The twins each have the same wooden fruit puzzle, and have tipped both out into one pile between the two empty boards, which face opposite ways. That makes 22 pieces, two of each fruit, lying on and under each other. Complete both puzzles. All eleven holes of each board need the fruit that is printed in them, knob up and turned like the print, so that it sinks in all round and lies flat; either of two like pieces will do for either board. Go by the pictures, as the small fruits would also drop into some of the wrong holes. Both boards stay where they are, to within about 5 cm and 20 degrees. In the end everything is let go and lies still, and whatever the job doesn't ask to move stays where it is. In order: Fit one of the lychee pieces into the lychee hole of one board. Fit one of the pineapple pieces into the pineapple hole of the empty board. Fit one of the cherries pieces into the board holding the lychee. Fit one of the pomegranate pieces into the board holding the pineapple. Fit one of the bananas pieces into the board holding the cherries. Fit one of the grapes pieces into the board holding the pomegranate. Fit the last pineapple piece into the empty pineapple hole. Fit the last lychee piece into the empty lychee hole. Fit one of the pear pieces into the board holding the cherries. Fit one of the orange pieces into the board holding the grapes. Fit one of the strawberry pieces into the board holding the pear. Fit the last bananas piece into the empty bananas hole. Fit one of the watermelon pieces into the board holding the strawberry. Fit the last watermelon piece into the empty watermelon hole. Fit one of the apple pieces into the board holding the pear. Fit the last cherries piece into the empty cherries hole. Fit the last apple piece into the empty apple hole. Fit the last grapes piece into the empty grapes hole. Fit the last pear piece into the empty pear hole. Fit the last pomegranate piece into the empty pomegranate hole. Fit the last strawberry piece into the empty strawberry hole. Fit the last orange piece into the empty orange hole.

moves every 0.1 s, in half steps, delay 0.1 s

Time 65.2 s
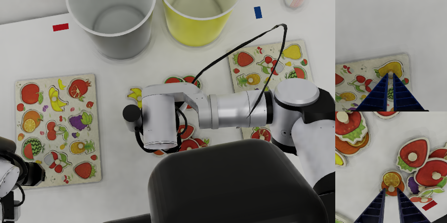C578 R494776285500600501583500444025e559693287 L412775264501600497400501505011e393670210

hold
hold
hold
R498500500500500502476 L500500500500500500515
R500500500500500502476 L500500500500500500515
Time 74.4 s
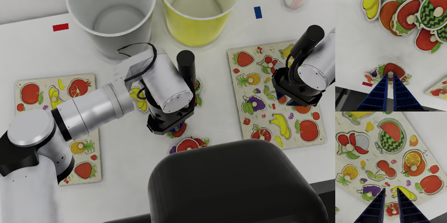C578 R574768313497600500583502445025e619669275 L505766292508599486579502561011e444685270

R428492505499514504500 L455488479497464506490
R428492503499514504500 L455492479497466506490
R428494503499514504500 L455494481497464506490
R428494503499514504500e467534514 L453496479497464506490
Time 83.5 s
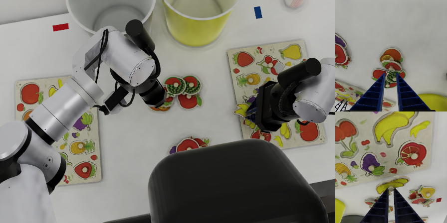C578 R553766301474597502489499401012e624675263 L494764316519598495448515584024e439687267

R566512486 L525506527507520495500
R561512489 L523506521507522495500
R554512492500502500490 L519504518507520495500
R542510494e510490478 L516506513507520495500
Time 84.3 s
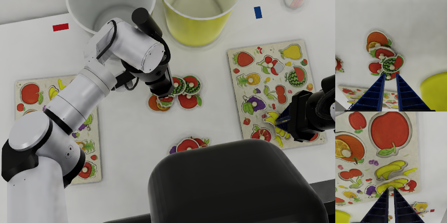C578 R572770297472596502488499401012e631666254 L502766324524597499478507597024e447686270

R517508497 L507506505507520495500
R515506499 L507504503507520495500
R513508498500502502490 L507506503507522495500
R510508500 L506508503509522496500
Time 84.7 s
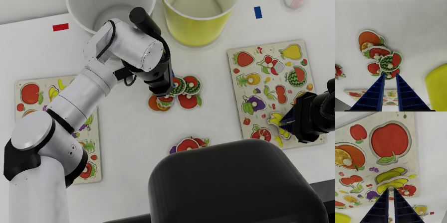C578 R575771297472596502488499401012e631666253 L504767325527596500493502600024e448686271

R510508500 L506508501509520496500
R504508501 L502508498505514497500
R502510498 L500510498502506498500
R500508498 L502506498
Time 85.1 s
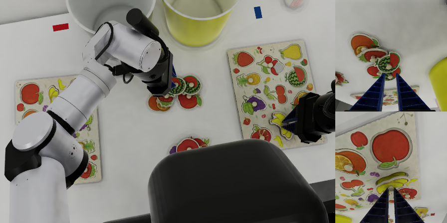C578 R577773297472596502487499401012e632666252 L505769326530595502505496600024e448686270

R500506498 L503504496
hold
hold
hold
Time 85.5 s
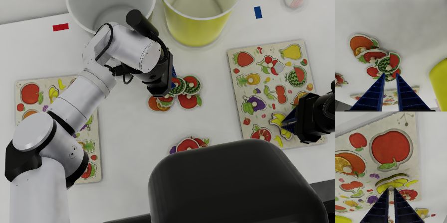C578 R577773297472596502487499401012e631667252 L505769326530595502505496600024e449687270

hold
L502506498
R502502500 L504510499498502502500
L502510498
R500502500 L502508500
R498504500 L500512498
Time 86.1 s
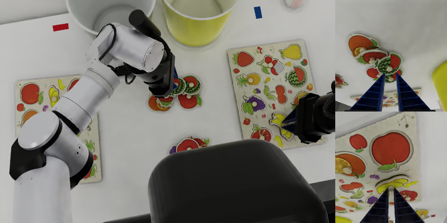C578 R577774297472596502487499401012e631667252 L506771325530596501506497600024e451687270

L502510498
R502504502 L500512498
R502506502 L500512498
R502508500 L499514496
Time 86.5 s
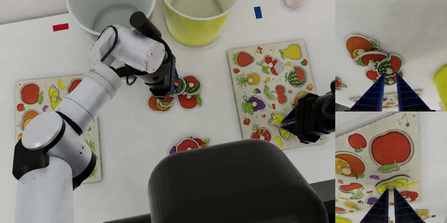C578 R577775297472596502487499401012e631668252 L506773325530596501506497600024e452687270

R502506498 L498510498
L498504500e503490507
Le501490506
L493500503
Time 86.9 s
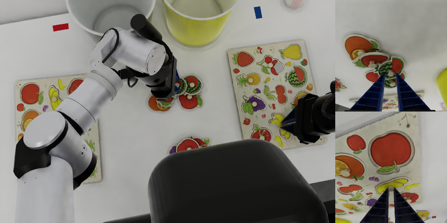C578 R577775297472596502487498401012e631668252 L507775324530595501507497600024e453687270

L496500501
hold
hold
hold
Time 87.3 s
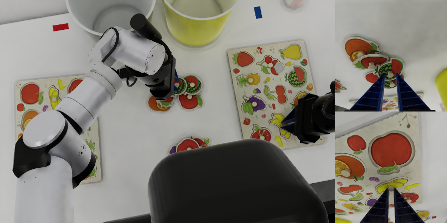C578 R577775297472596502487499401012e631668252 L506775325529596501506497600024e452687271

hold
L502500500
L506500501
L504500501
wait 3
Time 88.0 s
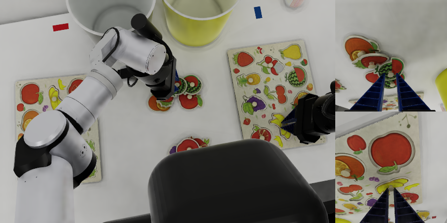C578 R577775297472596502487499401012e631668252 L507775325529596501506497600024e453687271

R500500500500502500515 L502500500500500500476
R500500500500502500515 L500500500500500500476
R498500500500500500511 L500500500500500500489
L500500500500500500490
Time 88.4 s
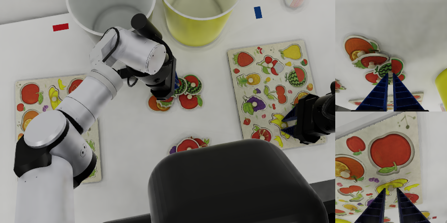C578 R577776297472596502486499401024e631668252 L507775325529596501506497600011e453687271

L500500500500500500490
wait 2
R500492500
R502484500
R499474506500500498500 L507492507
R492470509499500494500 L513484515
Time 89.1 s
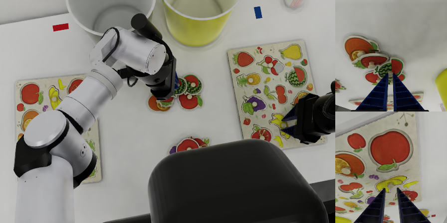C578 R577774297472596502486498401025e631667252 L507775325529596501506497600011e452686271

R474474517499498494500 L497468507498492502490
R461478523501498494500 L471456494495484505490
R455484522499498496500 L450464484497480507490
R455488520499496496500 L450474476497478506490
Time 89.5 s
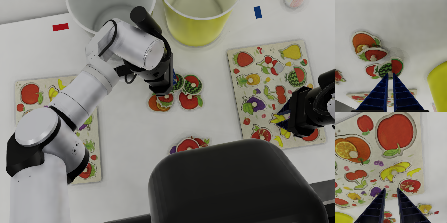C578 R571769300476597501486498401025e630668256 L503768326527596501497500600011e448684271

R457490522499498494500 L443484469495478505490
R455490520 L441486470495478505490
R455492522501498496500 L441490470495476507490
R457494522499498494500 L440492472495476507490
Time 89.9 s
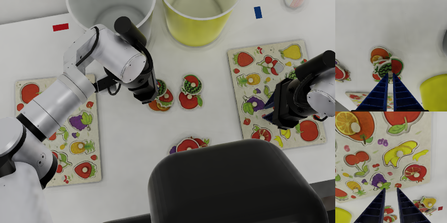C578 R562767304480598500487498401025e625673262 L491765320522597502479503598011e434684267

R455494522499498494500 L442494471497478506490
R457494524499498494500 L438496472497476506490
R459496523499500494500 L441496470497476506490
R459496525499500494500 L438498472497476506490
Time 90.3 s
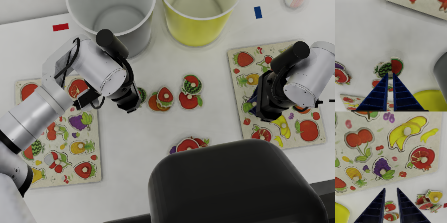C578 R553766309484599499488497401025e618679270 L478763314517598502461505592011e423684261

R457496522499498494500 L439500470497476506490
R457496522 L439500470498474508490
R457498522499500494500 L441500470498474508490
R461498523497500493500 L441500470497476506490
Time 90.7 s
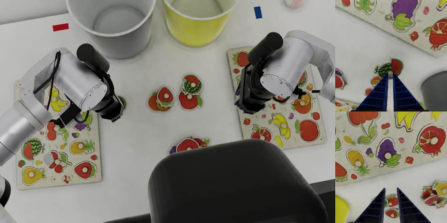C578 R544765313488599498489497401025e609683277 L465763308512599503444504582011e414682254

R457498522499498494500 L438502472499476506490
R459500523499500494500e446518526 L438502472499474506490
R457500522499500494500e444518524 L441504470499474506490
R459498525499500494500 L438504472501474506490
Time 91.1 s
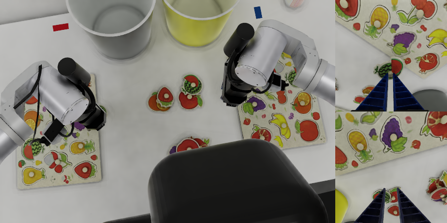C578 R535765317493600497490497401025e598686283 L453764302507600504429502570011e407681246

R461500523499500494500 L439504470501476506490e475500452
R464504520497500493500 L439504470499476504490e476500453
R470504517497500493500 L439506470499474504490
R475502516499498494500 L436508471501472506490
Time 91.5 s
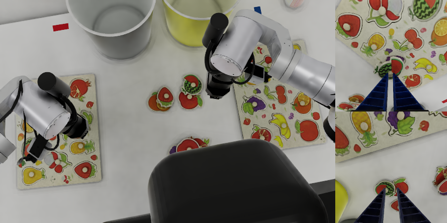C578 R527765321497600496490496401025e587687288 L440765296502600504417500556011e402680237

R479504514499498494500 L440508472501474506490
R479504512499500494500 L441508470501474506490
R484506511499500494500 L442510473503474507490
R486506510497500493500 L444512473503474505490
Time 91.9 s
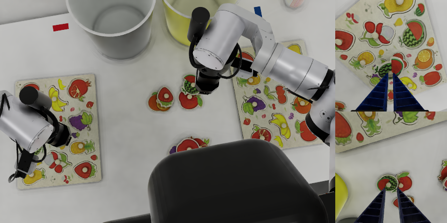C578 R521766324501600496491496401025e579687291 L427767290497600505408495538011e398677230

R488504508497500493500 L452510476503474505490
R489504506499500494500 L457510482503474507490
R493506505499498494500 L468508486503476505490
R495506505499498494500 L474508487503476505490
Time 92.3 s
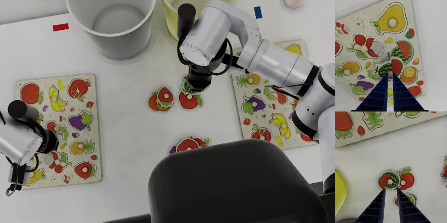C578 R519767325505600494491495401025e572686292 L418769286492600506402491519011e396676224

R495504505499500494500 L478508490503474507490e503516482
R495504503497500493500 L483508493503474507490e507520485
R497506504497498493500 L489506494505474505490
R497506504499500494500 L489506494505476505490
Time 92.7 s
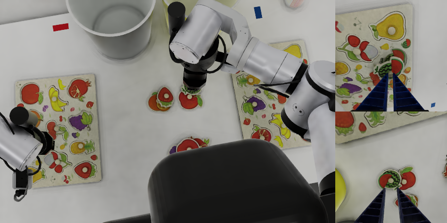C578 R517768326509599493492494400025e566685293 L413771284486599507401486500011e396678221

R498506502499500494500 L491506494506476503490
R498506502497500493500 L493506497506476503490
R500506502497498493500 L493506497505476505490
R502506502499500494500 L496508497505478505490
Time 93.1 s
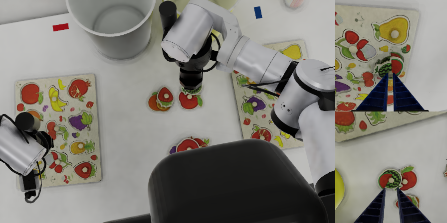C578 R516769326514599492493493401025e561684293 L411772283482598508403484481011e397680219

R504508501 L498508498502488502490e515530487
R502508500 L498508498e515528485
R502506500e495492503 L496506499
Re497492506 L494502499
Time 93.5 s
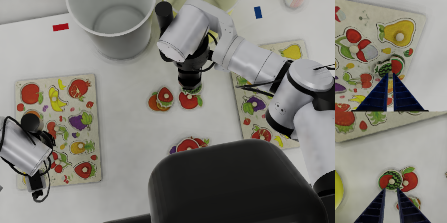C578 R516770326516598492492493401025e559684293 L411774283480598507405483474011e399685218

R505500505
hold
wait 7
R502504498506498509500 L500500500502502500490
R504508499512498521500 L500500500504502503490
